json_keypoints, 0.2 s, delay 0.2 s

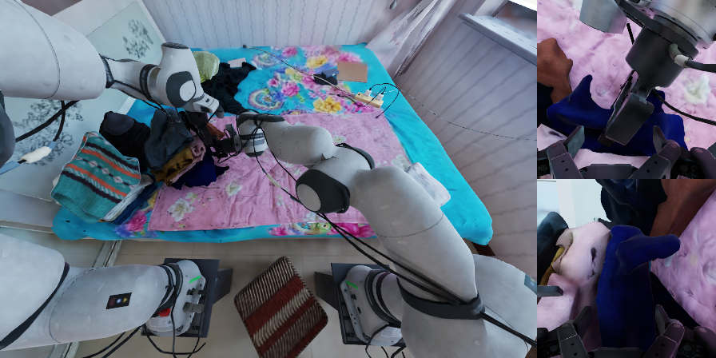R 566 359 121, -7 99 -15, 1 -15 -99, 83. L 566 324 184, -8 12 -99, -81 -58 0, 89. Camera 75 5 715, 48 3 -88, 3 -100 -2
{"right": {"points": [574.2, 240.1, 138.8, 565.9, 366.1, 171.9, 566.6, 351.0, 70.3]}, "left": {"points": [575.7, 309.6, 302.3, 521.3, 291.8, 183.6, 609.9, 355.5, 183.6]}}

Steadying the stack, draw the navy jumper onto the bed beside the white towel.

{"right": {"points": [566.8, 254.7, 125.1, 557.2, 381.6, 154.0, 564.1, 363.5, 53.0]}, "left": {"points": [573.2, 323.2, 302.5, 518.8, 305.4, 183.7, 607.6, 368.8, 183.7]}}
